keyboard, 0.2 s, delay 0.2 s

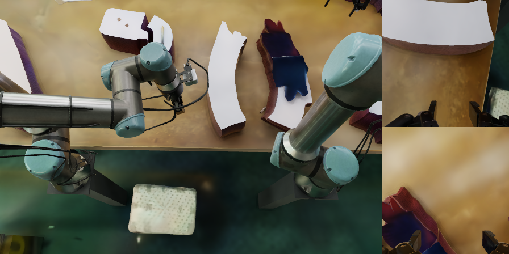R 536 787 779, 0 100 0, 85 0 -52, 88. L -47 893 447, 17 99 3, 20 0 -98, 50. Camera 1075, -1 93 37, 100 1 0

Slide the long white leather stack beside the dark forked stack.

L> a8 r7 w2 z37
